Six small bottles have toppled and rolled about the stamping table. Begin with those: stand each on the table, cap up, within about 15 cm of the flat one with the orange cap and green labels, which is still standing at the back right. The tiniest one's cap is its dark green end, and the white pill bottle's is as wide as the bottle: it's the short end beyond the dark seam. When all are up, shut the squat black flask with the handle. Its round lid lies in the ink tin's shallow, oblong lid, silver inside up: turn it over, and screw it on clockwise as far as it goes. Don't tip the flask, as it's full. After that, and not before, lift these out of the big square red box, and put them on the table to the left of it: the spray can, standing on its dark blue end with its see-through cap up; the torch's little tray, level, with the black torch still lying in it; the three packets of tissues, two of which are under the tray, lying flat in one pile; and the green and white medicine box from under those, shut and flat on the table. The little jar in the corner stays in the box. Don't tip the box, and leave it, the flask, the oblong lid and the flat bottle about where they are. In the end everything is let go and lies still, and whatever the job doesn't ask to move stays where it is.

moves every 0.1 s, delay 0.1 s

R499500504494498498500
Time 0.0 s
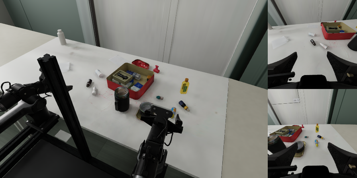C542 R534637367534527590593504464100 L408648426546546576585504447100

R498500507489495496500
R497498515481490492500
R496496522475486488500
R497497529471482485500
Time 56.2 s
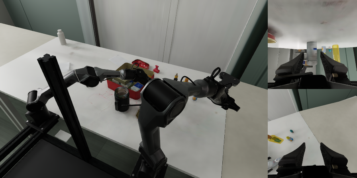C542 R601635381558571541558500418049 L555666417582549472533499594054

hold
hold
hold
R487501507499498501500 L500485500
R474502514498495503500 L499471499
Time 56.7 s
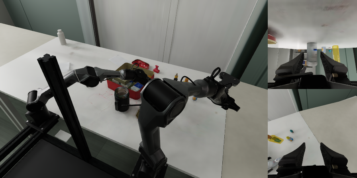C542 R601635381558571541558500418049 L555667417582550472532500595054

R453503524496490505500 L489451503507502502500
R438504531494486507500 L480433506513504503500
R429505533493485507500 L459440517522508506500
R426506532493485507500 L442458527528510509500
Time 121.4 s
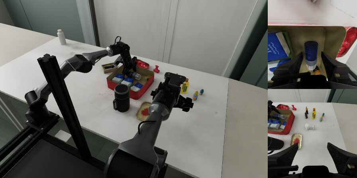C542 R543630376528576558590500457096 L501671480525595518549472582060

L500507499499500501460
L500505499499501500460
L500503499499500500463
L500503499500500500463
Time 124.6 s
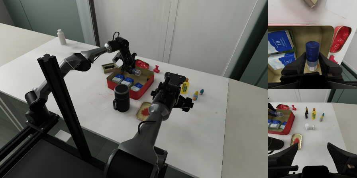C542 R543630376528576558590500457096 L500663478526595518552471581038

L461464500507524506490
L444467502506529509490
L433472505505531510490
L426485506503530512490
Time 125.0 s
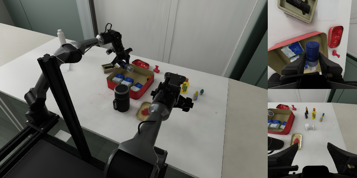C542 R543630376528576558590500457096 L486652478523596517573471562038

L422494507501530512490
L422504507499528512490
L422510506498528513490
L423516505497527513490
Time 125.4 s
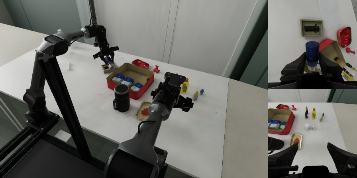C542 R543630376528576558590500457096 L460649480516598512592481534038

L423519505496527513490
L424522505494526513490
L424523506494525513490
L429524504493524512490
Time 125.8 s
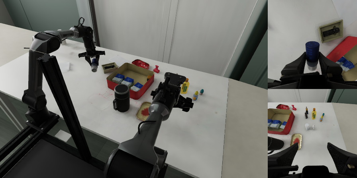C542 R543630376528576558590500457096 L435655482505600503600494507038

L435524502492522511490
L445526501491519510490
L453529500489516509490
L469534498490510507490
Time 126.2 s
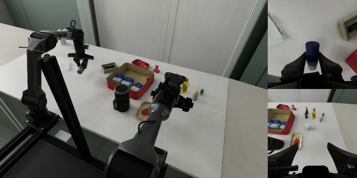C542 R543630376528576558590500457096 L415661484495600497599504484038

L481536497493506504490
L491531497495503502490
L495527499497502501490
L496520499
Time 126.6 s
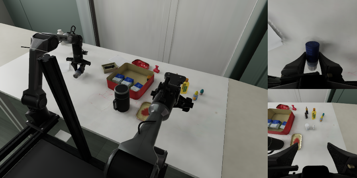C542 R543630376528576558590500457096 L409670483491599491597507477038

L497516498
L497510498
L496505497
L496504497498500502526
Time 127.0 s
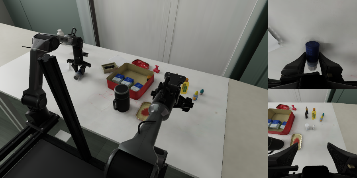C542 R543630376528576558590500457096 L409673483491599491597507476038

L496504497498500502526
L497504497498500501521
L497504497
L497505497
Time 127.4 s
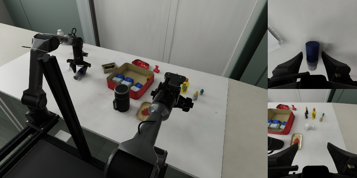C542 R543630376528576558590500457096 L409673483491599491597507476063

L498504498
L498504498
L498504499
L499503499
L499502499
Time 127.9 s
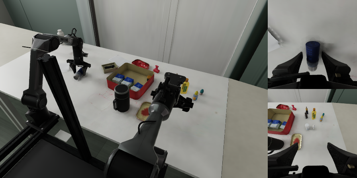C542 R543630376528576558590500457096 L408673483491599491597507476063

hold
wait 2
L500500499504500499500
L500500499507500497500
L501499500514501494500
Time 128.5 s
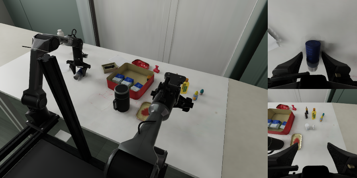C542 R543630376528576558590500457096 L408675481490599490597507476063

L502496503519501492500
L503495504522501491500
L505494504523501490500
L505494505521500490500
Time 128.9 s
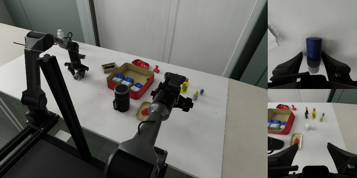C542 R543630376528576558590500457096 L407676480497600507597505475063

L505493505520500491500
L504493505517500492500
L504493505515500493500
L504493506512500494500
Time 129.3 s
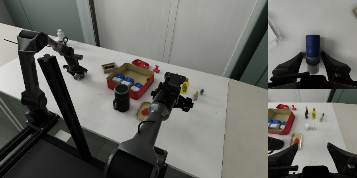C542 R543630376528576558590500457097 L407676479505597525597501475063

L503493505511500495500
L503492505509499496500
L502492505507499497500
L502492505505499497500
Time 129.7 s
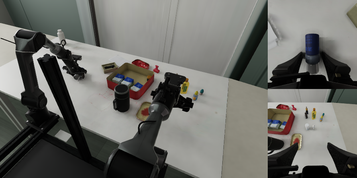C542 R543630376528576558590500457097 L408677479509594533597500474063

L502493505504499498500
L502493505504499498500
L502493505503499499500
L502495504502499499460
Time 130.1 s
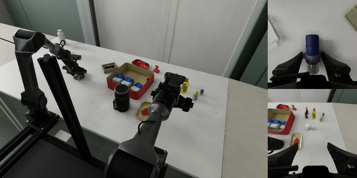C542 R543630376528576558590500457097 L408676480510593536596499474063

L501497502501499499460
L501498502501500499460
L501498502501500499461
L501498502501500500461
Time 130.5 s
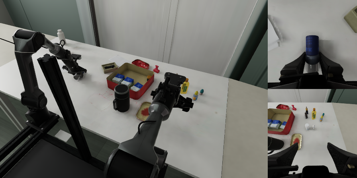C542 R543630376528576558590500457097 L408675480511593536597499475040

L500498501501500500461
L500491501
L500485501
L500480500
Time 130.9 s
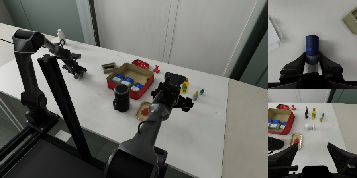C542 R543630376528576558590500457097 L408674480511592537597498475040

L500477500
L499478500
L499482499
L499489499
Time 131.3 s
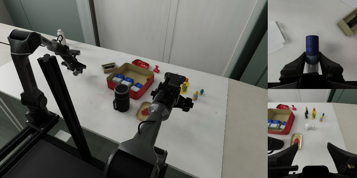C542 R543630376528576558590500457097 L409667481512592538597498474040

L499495500
L499498500
L499499500
L499499501
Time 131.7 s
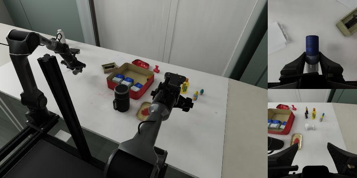C542 R543630376528576558590500457097 L409665480512592538597498475040

hold
hold
hold
hold
hold
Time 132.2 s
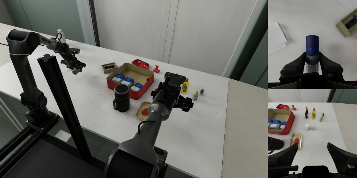C542 R543630376528576558590500457097 L409665481511592537597498475040

L501499503498495497490
L503498506497490493490
L505497512494482487490
L508498515491477482490
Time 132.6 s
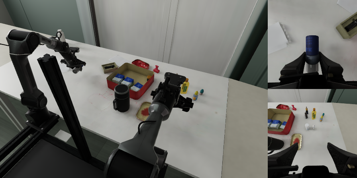C542 R543630376528576558590500457097 L409663482512592537598495481040

L510498517489472477490
L511497518487470475490
L512496519486470474490
L513496519486470473490
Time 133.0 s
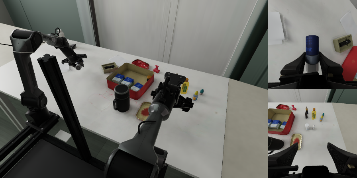C542 R543630376528576558590500457097 L411661489523592533595472513040

L513496519485471473490
L513495519485472472490
L513494520484473472490
L513494521484473471490
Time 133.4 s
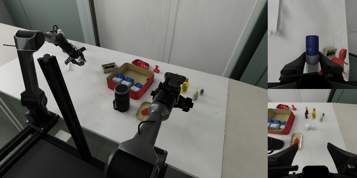C542 R543630376528576558590500457097 L415659497538587530573452548040

L514493521483474471490
L514493521482475470490
L514492521482476470490
L514492521481476469490
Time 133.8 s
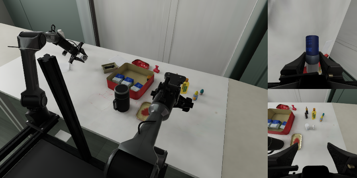C542 R543630376528576558590500457097 L418656505554578530538445575040

L513492521481477469490
L512491522480478469490
L512492522480480469490
L512492522480481468490
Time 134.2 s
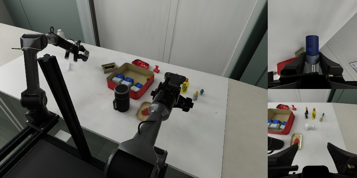C542 R543630376528576558590500457097 L421653514569565533498456590040

L511495520480483469490
L510497519481484471490
L509502517483487474490
L508506516485488476490
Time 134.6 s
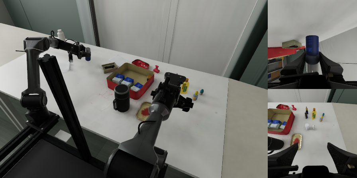C542 R543630376528576558590500457097 L423653521579549536469481593040

L506515511490493483490
L504523506493496489490
L503523502497498493490
L503519501499500496490
